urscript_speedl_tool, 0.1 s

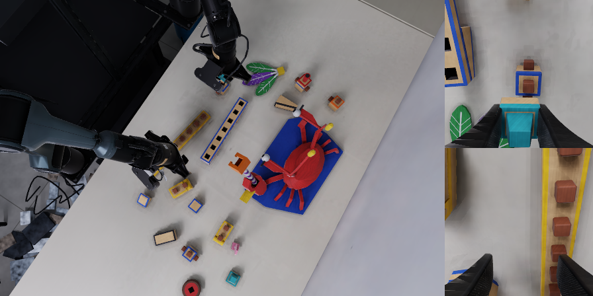R -133 906 175, 20 96 18, -69 1 73, 51. L 7 857 398, 1 100 -5, -79 4 62, 30. Camera 964, 0 98 21, 100 0 0

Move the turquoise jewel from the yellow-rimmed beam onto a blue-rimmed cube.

speedl(in_tool([0.086, -0.114, -0.041, 0.10, -0.05, 0.27]), a=5) # right
rq_move(124) # right
speedl(in_tool([0.003, -0.002, 0.003, 0.03, 0.01, -0.01]), a=5) # left
rq_move(255) # left
